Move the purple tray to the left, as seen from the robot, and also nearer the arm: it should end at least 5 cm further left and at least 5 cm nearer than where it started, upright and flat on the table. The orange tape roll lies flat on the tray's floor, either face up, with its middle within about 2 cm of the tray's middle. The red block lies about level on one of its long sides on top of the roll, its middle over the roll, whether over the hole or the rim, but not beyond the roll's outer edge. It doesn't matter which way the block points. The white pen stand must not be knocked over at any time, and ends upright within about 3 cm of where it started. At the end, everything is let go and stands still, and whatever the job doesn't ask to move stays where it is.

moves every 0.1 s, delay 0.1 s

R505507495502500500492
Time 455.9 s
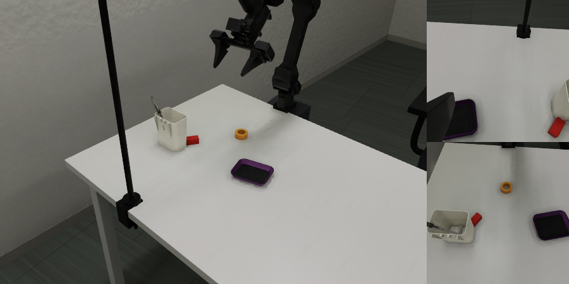C534 R507626508452564440422500563086

R511514491504500500493
R520528482509499499486
R526536477512499499486
R530542473517499499478
R531543473519499499490
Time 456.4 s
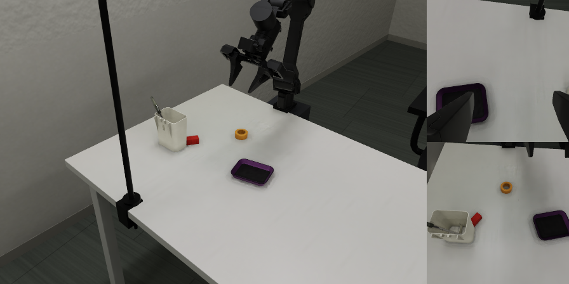C534 R518640499454574451421490560056

R531542473521499499476
R531542473521498498492
R531541473521498499481
R532541473521498499500
R530541473518499499494
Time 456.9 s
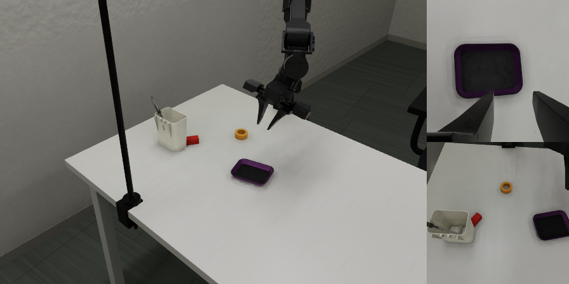C534 R532660487458588478418473551022

R530540474515499499505
R522530480510499499500
R516520485506500500500
R506510492
R502503498
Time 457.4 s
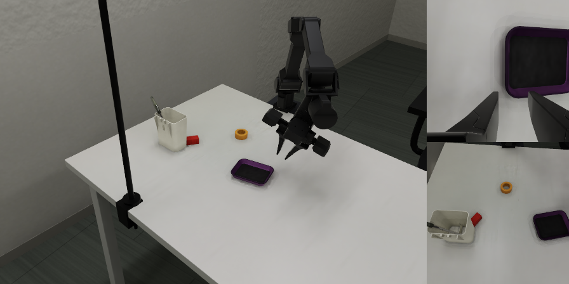C534 R544676477459591496417465544021

hold
hold
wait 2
R493511497504501500500
R486522494509503500500
R482532494510503501500
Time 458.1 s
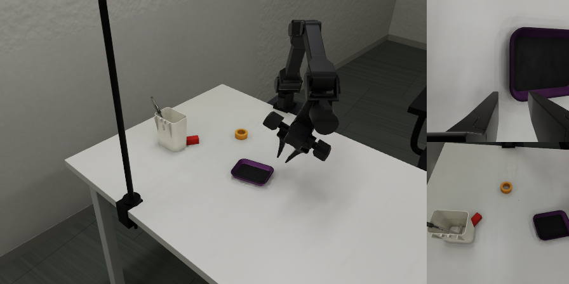C534 R541680475459591501418462543021

R481534495509502501500
R486529497505501500500
R491520499
R496509500
R499504501
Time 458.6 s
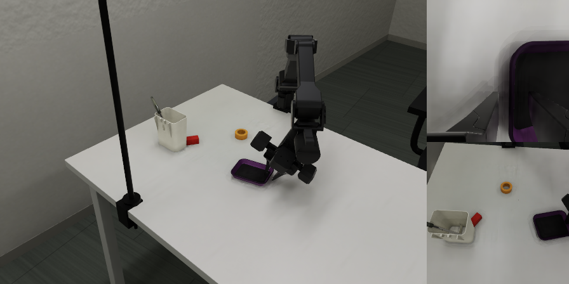C534 R535692475458590509419459542021

hold
hold
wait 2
R500500500500500500478
R500500500500500500478
R501500500500500500493
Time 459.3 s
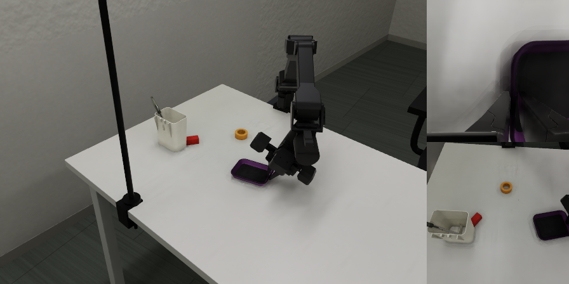C534 R535692475458590510419458542002

hold
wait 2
R500490500
R500481500
R515475501
R529476504
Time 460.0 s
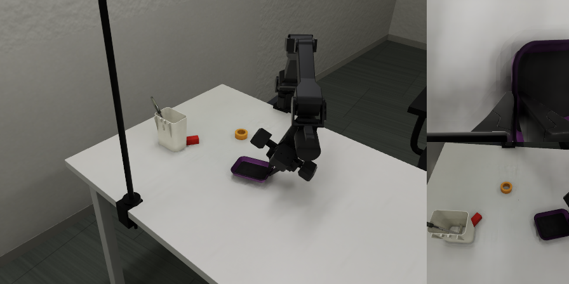C534 R536687475458590509419459542002

R544488505
R550499506
R541510506
R530513505
R513509502
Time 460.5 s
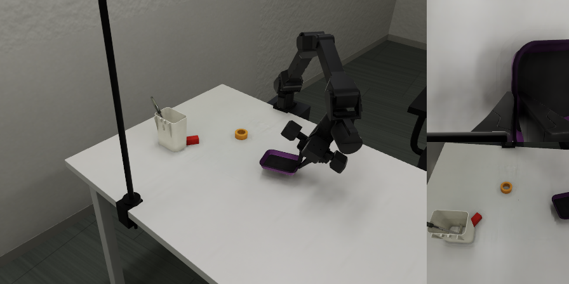C534 R557686478458590510419458541002

R504503500
hold
hold
hold
hold
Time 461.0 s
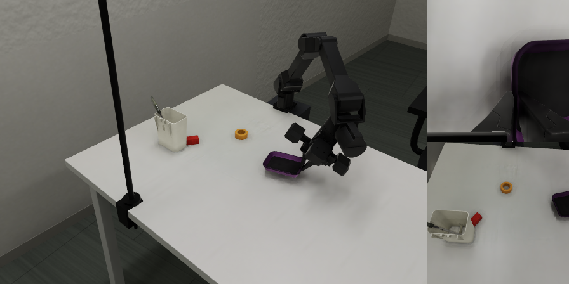C534 R558687478458590510419458542002

R500506500
R501512499
R500514500
R500512500
R499507500
R500503500
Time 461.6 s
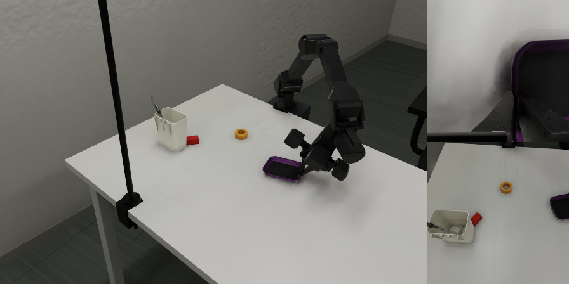C534 R558691478458590509419458542002

R501501500500500500516
R500501500500500500516
R500501500500500500513
hold
hold
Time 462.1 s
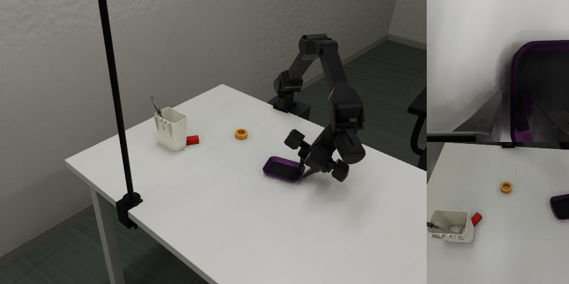C534 R558692478458590509419458542017

hold
R504492499
R507485499
R508473504499500498508
R507466510499500497508
R487476526499500494514
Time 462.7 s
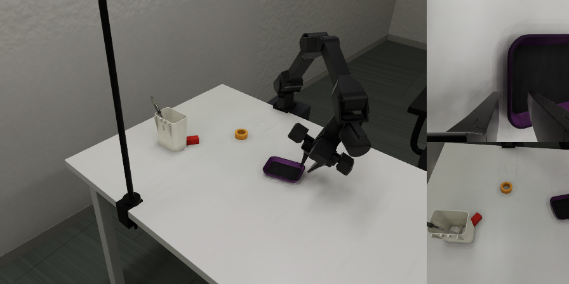C534 R561683479460591508418460542026

R468492541499501491510
R459502548499501489516
R461500546498501488509
R461500546497501487517
R461501547497501487510
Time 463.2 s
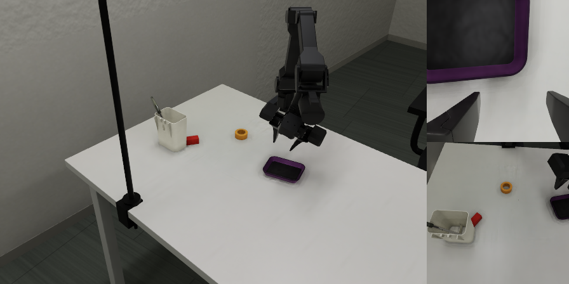C534 R543680502478597507414477545053

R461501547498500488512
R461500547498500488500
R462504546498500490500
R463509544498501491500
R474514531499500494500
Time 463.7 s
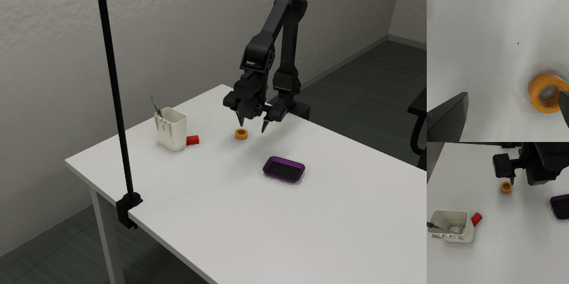C534 R524681525498600503412497547065

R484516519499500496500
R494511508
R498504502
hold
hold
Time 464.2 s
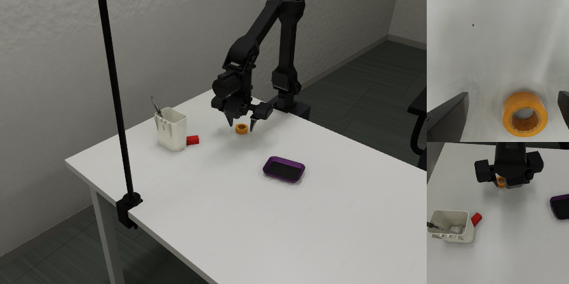C534 R520685530502600502412501547065

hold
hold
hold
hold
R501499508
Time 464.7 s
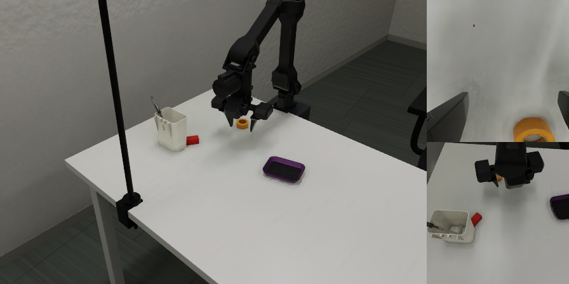C534 R520685530502600502412501547065

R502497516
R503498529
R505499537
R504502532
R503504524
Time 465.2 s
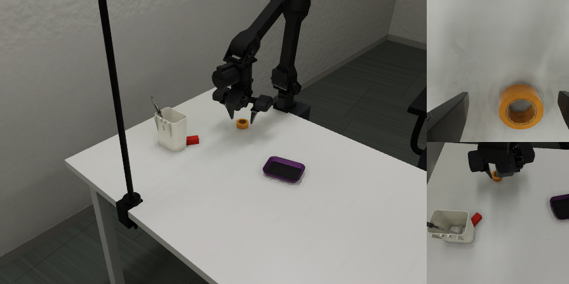C534 R522685543502600501412501547065

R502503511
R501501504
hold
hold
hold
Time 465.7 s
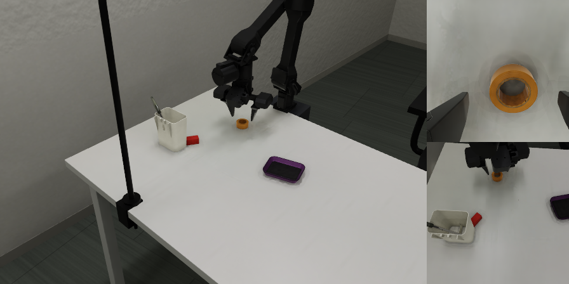C534 R522685546502600501412501547065

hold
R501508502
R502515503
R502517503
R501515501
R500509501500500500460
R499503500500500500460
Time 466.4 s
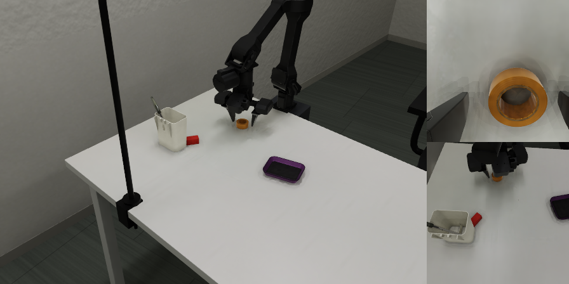C534 R523692547502600501412501547058

R499500500500500500460
R500500500500500500463
R500500500500500500464
R500500500500500500464
hold
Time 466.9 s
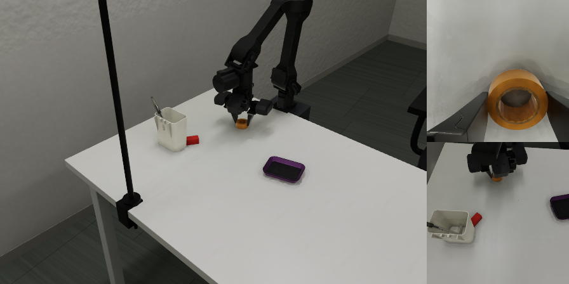C534 R523692547502600501412501547036

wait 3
R501493500
R500484500
R501471494500496501490
R504464489500492500490
R512475469500484500490
R519490452500477500490
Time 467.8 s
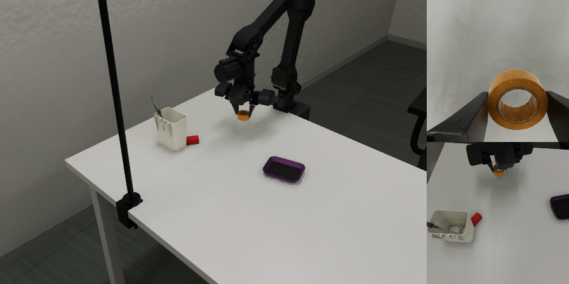C534 R525680542502600502407501537036

R523499443499471501490
R523500444499470501490
R524500444500468500490
R523500443500467500490
R523500443500467500490
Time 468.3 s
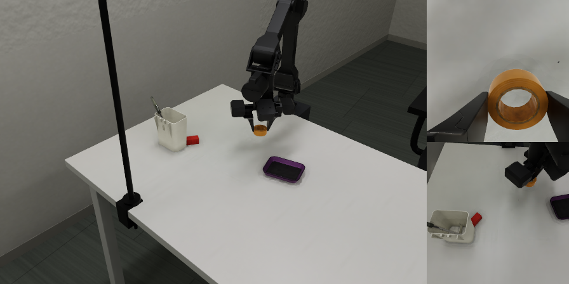C534 R536680513501600502401501484036

R523501444500468500490
R523501446500473500490
R522502446499477500490
R516504459500484500490
R511506472500490500490
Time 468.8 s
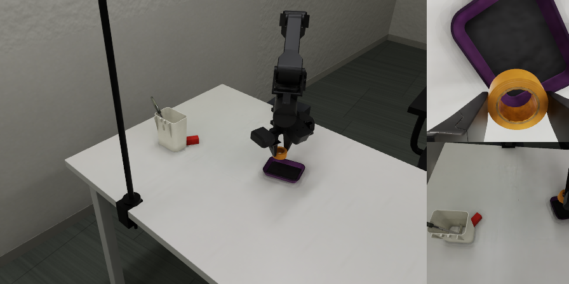C534 R545682489501600502417502445036

R505504487500496500490
R501501495
hold
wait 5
R500511502
R499520503
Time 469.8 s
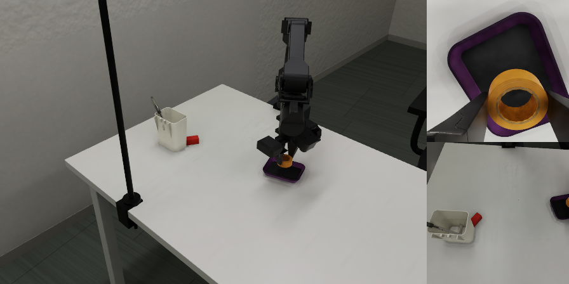C534 R547684484501600502420502440036

R499521503
R499514501
R500507500
R500504501
R500502501501500500516
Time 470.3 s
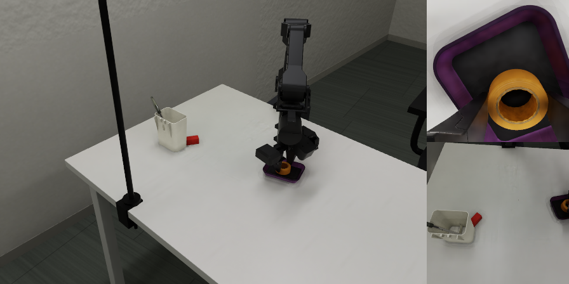C534 R547691484501600502420501440036

R500502501501500500516
R500501501500500500515
hold
hold
hold
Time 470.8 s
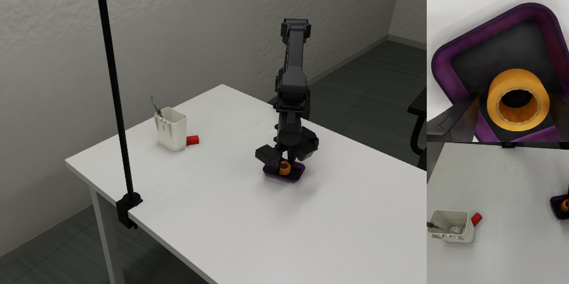C534 R547691485500600502420501440050

hold
R500491500
R500483500
R490474505501495502500
R481471511501491503500
R463481523502483506500
